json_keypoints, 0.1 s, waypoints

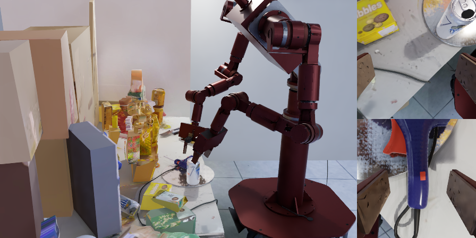R 282 -134 50, 21 26 -94, 78 -62 0, 51. L 286 240 201, 30 -30 -90, -72 -70 -1, 74. Camera 537 1776 934, -10 -93 -34, -99 10 0
{"right": {"points": [256.9, -164.7, 163.6, 254.4, -111.6, 50.4, 309.7, -155.4, 50.6]}, "left": {"points": [249.8, 275.9, 309.3, 252.6, 207.0, 200.4, 320.0, 272.5, 201.2]}}

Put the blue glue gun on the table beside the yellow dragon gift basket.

{"right": {"points": [260.7, -160.5, 149.1, 257.6, -107.4, 35.9, 313.2, -150.8, 36.0]}, "left": {"points": [249.6, 275.0, 309.6, 253.1, 206.8, 200.5, 319.8, 272.4, 201.7]}}
